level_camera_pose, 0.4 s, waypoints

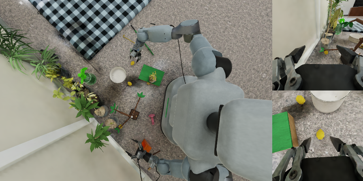R -36 1199 360, -27 87 -42, -84 0 55, 66. L -72 1020 -371, -87 28 41, 43 2 90, 101. Camera 1251, -1 100 6, 100 1 0
R491800340473587458416500555066 L482755157413528541543502590101

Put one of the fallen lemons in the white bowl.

R488808337473586458416500554065
